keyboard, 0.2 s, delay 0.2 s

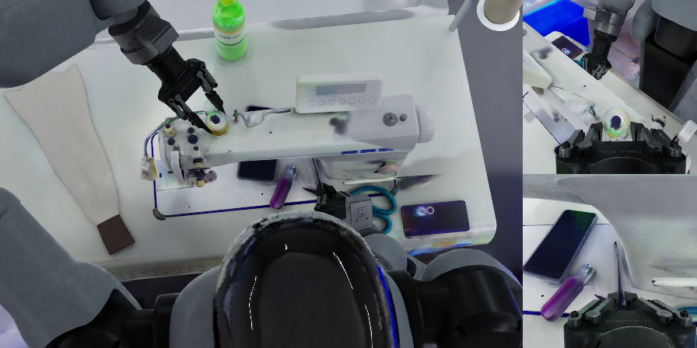R 124 1240 296, -22 74 63, 97 11 20, 9. L -79 1008 355, 48 79 -39, -65 2 -76, 38. Camera 1259, 0 97 25, 100 0 0

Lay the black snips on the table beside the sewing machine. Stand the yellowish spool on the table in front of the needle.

R> d1 r7 s3 x9 L> r14 x38
